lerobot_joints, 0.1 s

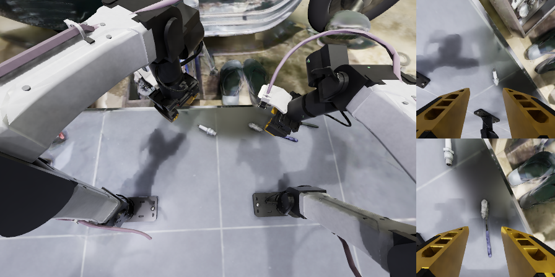R joints -1 77 54 -58 -16 -62, 248 -206 276, 16 28 -95, 89 -46 1, 50. L joints -33 103 91 -79 4 -82, 271 63 319, -5 -4 -100, 76 -65 -1, 50. Camera 57 2 734, 28 -3 -96, -3 -100 2
{"right_j1.pos": -1.0, "right_j2.pos": 77.1, "right_j3.pos": 54.4, "right_j4.pos": -58.3, "right_j5.pos": -16.1, "right_j6.pos": -61.7, "right_grip.pos": 53, "left_j1.pos": -32.7, "left_j2.pos": 102.9, "left_j3.pos": 91.5, "left_j4.pos": -79.4, "left_j5.pos": 3.9, "left_j6.pos": -81.6, "left_grip.pos": 54}

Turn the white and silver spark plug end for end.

{"right_j1.pos": -12.9, "right_j2.pos": 76.5, "right_j3.pos": 52.7, "right_j4.pos": -62.3, "right_j5.pos": -23.5, "right_j6.pos": -78.7, "right_grip.pos": 53, "left_j1.pos": -35.2, "left_j2.pos": 105.8, "left_j3.pos": 89.5, "left_j4.pos": -74.8, "left_j5.pos": 8.5, "left_j6.pos": -89.4, "left_grip.pos": 53}
